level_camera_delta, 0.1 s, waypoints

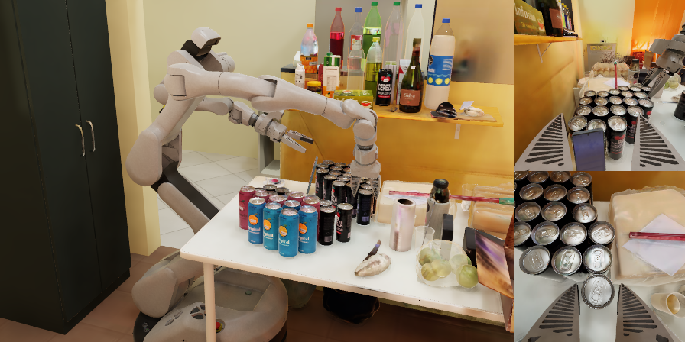R 404 714 1707, 15 91 38, 94 -1 -35, 69. L 213 619 2009, 88 36 -31, -35 2 -94, 119. Base. Camera 837, 0 34 94, 100 0 0

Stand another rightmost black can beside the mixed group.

R500503502500499499501 L500500500500500500499 B499500500
